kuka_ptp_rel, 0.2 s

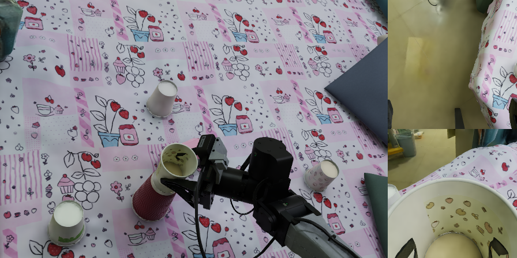R joints -8 52 22 0 -44 -23, 283 -154 183, 72 60 -35, 65 -76 2, 61. L joints 14 76 98 -84 6 10, 269 277 322, 46 1 -89, 3 -100 0, 98. Camera 76 199 846, 32 -53 -79, -50 -80 33

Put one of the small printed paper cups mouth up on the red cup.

R: PTP_REL {A1 0.08, A2 0.13, A3 0.17, A4 -0.03, A5 0.00, A6 0.01}
R: GRIP(59.5)
